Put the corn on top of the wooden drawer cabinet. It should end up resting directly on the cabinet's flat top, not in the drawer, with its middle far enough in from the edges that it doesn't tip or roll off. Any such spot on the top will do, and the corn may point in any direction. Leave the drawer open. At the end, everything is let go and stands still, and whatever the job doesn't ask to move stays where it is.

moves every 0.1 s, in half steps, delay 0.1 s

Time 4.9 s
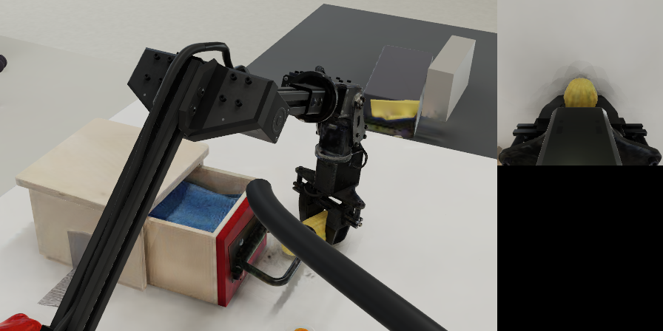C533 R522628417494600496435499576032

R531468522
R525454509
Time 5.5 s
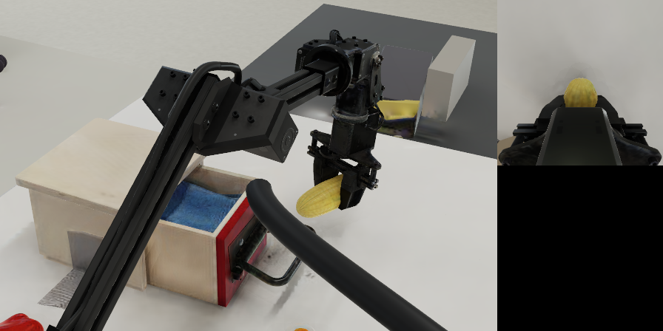C533 R525616420494600495435499576032

R480456485
R485470488
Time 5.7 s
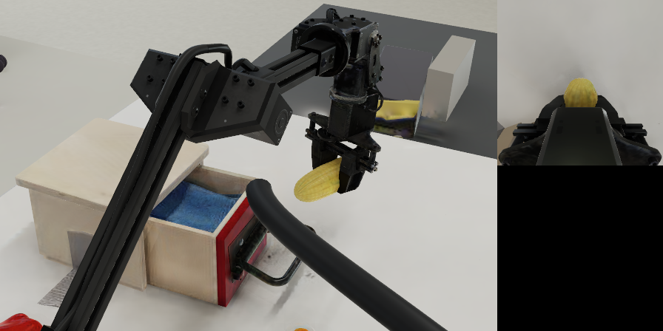C533 R524611418494600496435499576032

R489482494
R494490497
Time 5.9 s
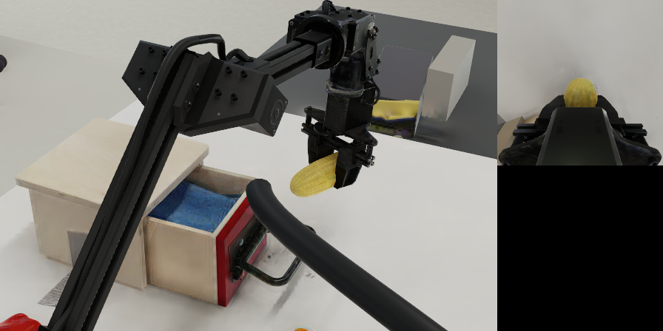C533 R523610418494600496435499576032

R499494496
R499496496
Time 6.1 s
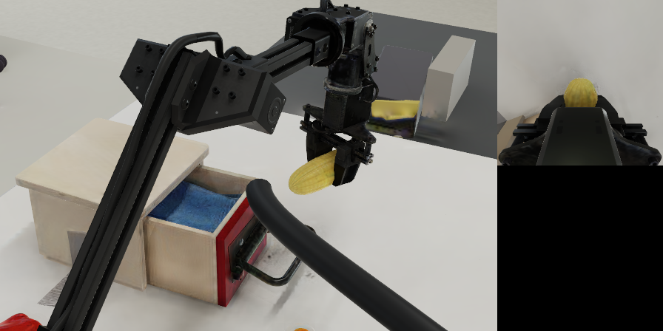C533 R523610418494600496435499576032

R496494497
R498496498
hold
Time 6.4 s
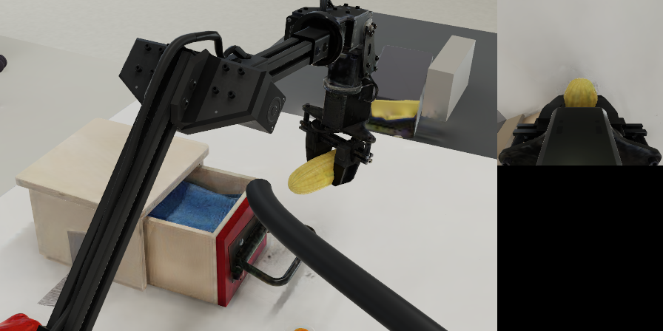C533 R523609418494600496435499576032

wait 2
R494486499
R488470498
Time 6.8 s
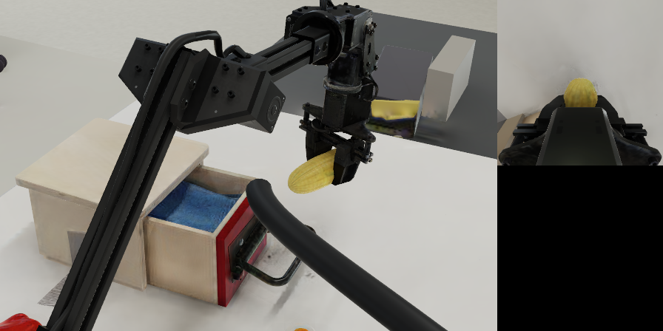C533 R522609417493600495435499576032

R462448499
R439432500
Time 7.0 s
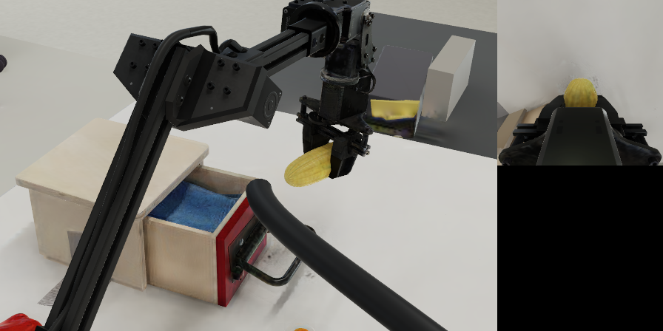C533 R520604417493600495436500577032

R407442500
R387458499
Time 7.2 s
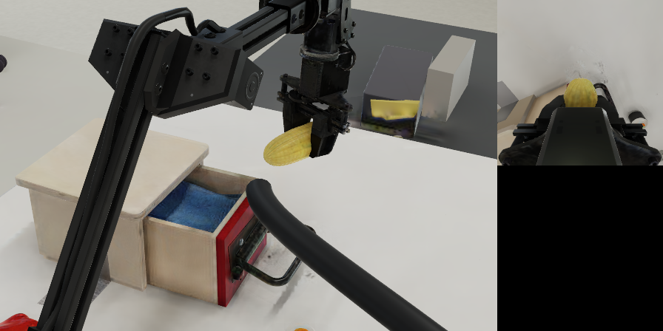C533 R511597417494600494436500577032

R379478498
R375492500
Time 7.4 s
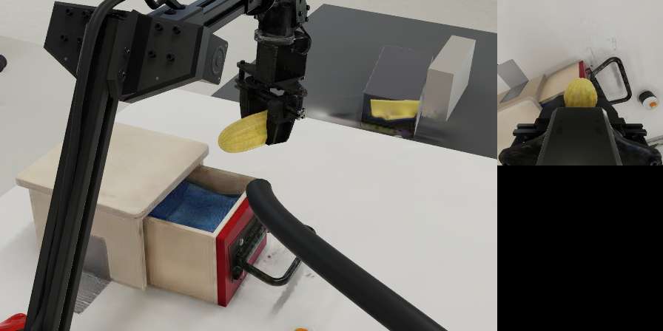C533 R498595416493600493436501577032

R377504498
R379510498
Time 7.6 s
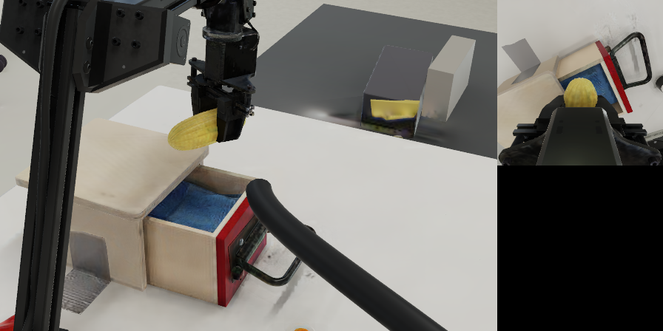C533 R486595415494600493436501577032

R405522500
R431532503
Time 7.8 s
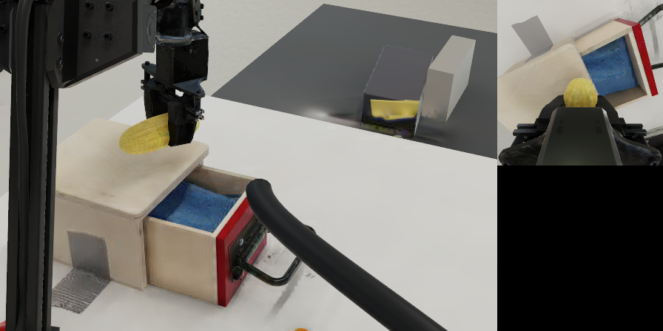C533 R475597415494600493435501576032

R463534503
R482534502
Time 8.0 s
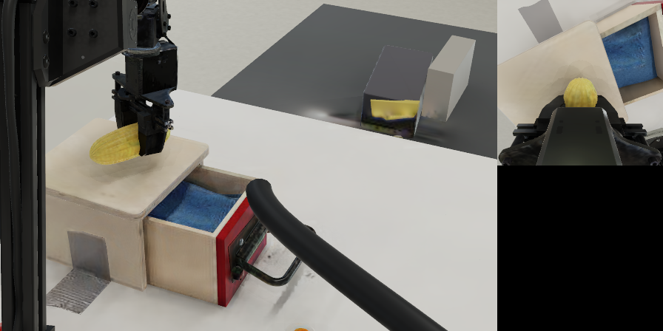C533 R471600415494600494435501576032

R492526503
R497520504
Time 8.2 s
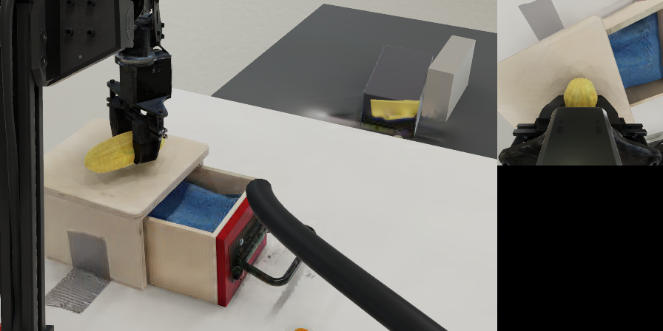C533 R470602415494600494435501576032

R497514504
R497510506
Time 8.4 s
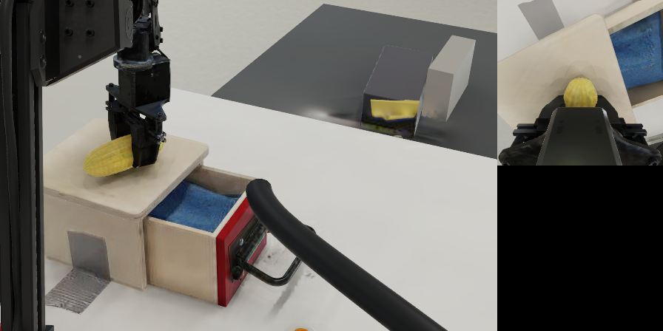C533 R470602415494600494435500576032

R499510504
R499508504
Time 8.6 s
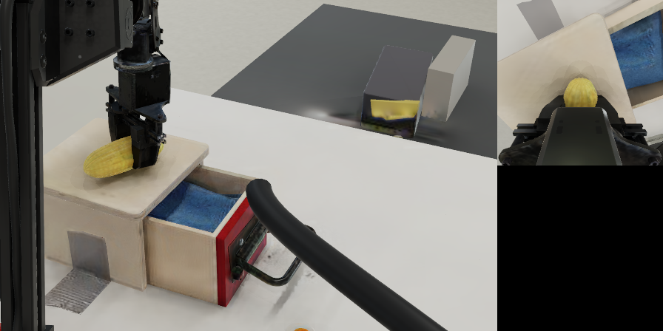C533 R470602415494600494435500576032

R499508506
R499506506
R499506504
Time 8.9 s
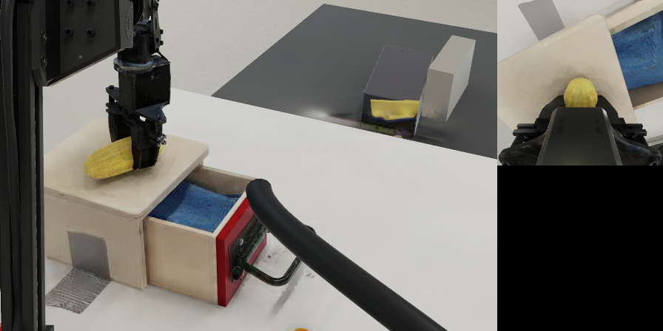C533 R470603415494600495435500576032

R498504502
R500504502
R502504502
hold
R500502500500500500526
R500502502500500500526
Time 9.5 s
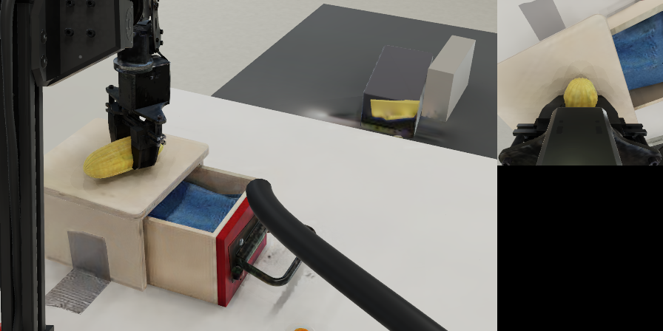C533 R470603415494600495435499576035

R500502500500500500521
R500494498
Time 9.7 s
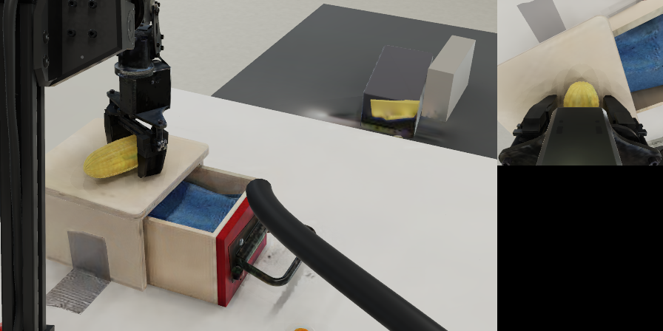C533 R470604415494600494435500576055

R500494500
hold
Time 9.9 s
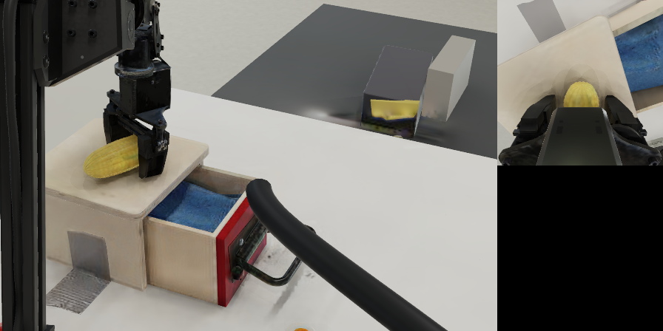C533 R470604415494600494435500576055

hold
R500484500
R500474500
R500448500
R500426500
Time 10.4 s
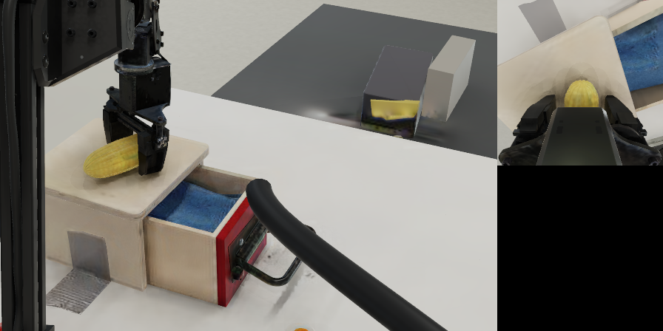C533 R470601415493600494435500576055

R500434502
R500454500
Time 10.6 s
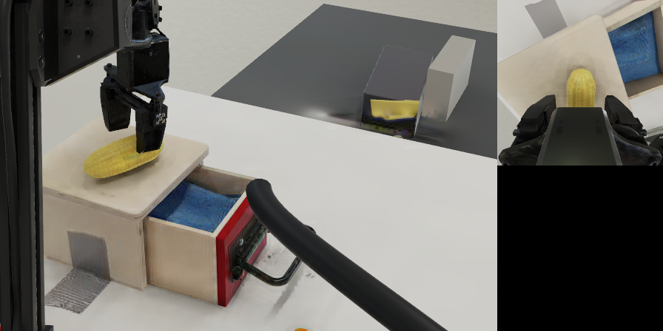C533 R470594416494600495435499576055

R500478498
R500488500
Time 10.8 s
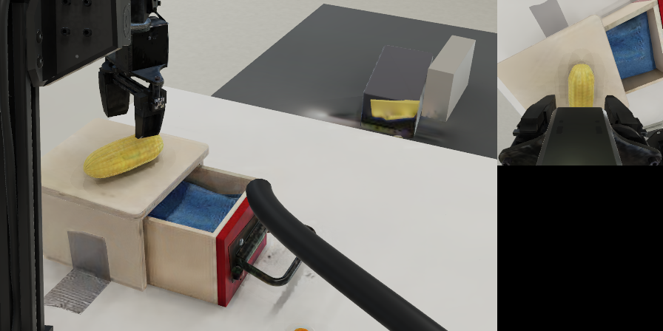C533 R470592416494600495435499576055

R500492500
R500494498
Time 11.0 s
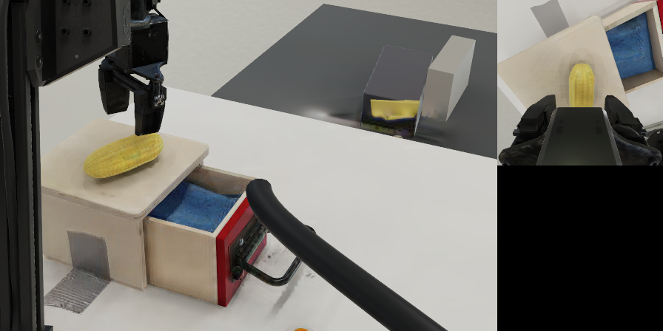C533 R470591416494600496435499576055

R500494498
R500494498
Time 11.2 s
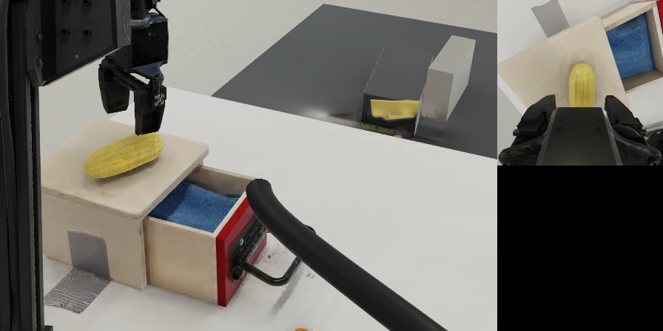C533 R470591416494600495435499576055

R500496498
hold
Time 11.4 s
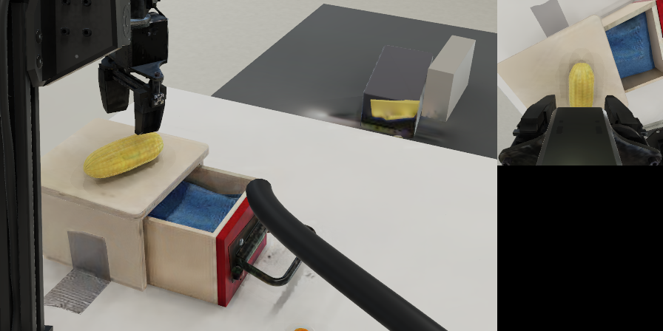C533 R470591416493600495435499576055

hold
hold
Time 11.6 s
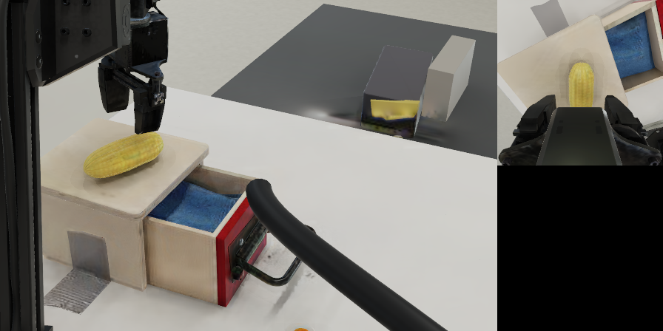C533 R470591416494600495435499576055

hold
hold
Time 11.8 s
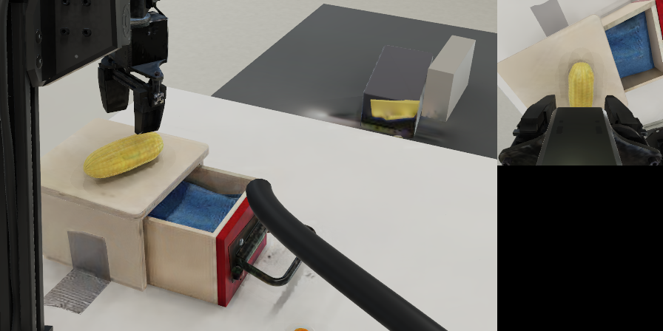C533 R470591416493600495435499576055

hold
hold
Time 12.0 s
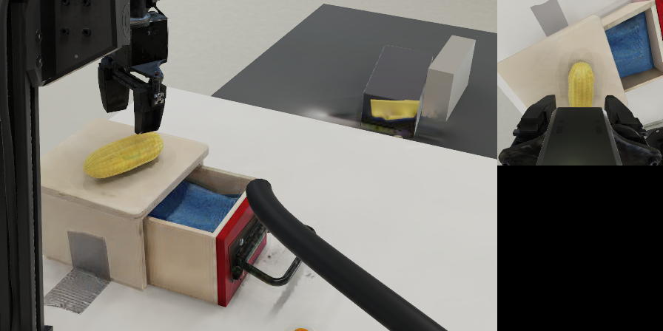C533 R470591416493600495435499576055

hold
hold
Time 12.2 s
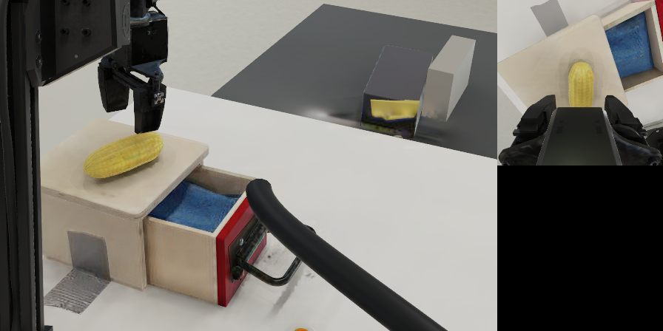C533 R470591416494600495435499576055

hold
hold
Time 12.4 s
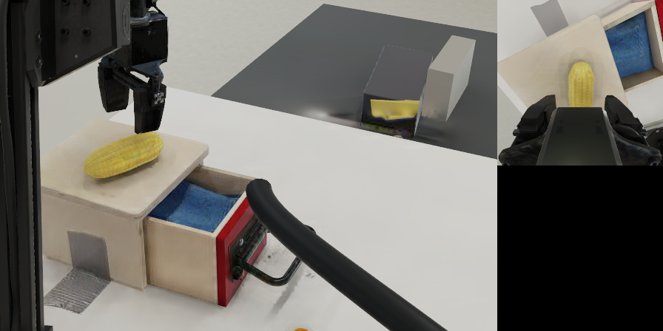C533 R470591416494600495435499576055

hold
hold
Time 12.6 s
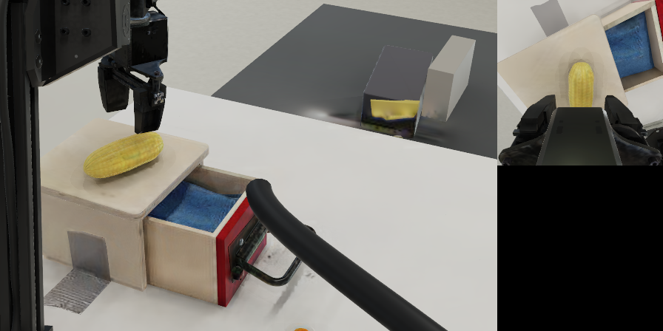C533 R470591416494600495435499576055

done
